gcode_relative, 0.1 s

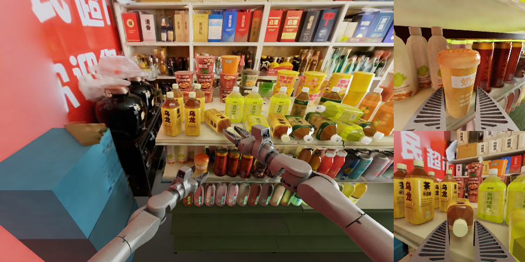R 547 -129 50, 90 43 -8, 43 -90 0, 56. L 514 10 -186, 83 -49 -27, -51 -86 0, 69. Base. Camera -98 28 446, 85 1 -53, 1 -100 0

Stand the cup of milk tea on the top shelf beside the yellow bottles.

T1 G91 G1 X0.0 Y0.0 Z0.0 A0.0 B0.0 C0.0 S55.7
T2 G91 G1 X1.4 Y0.0 Z1.7 A0.0 B-0.3 C0.0 S64.4
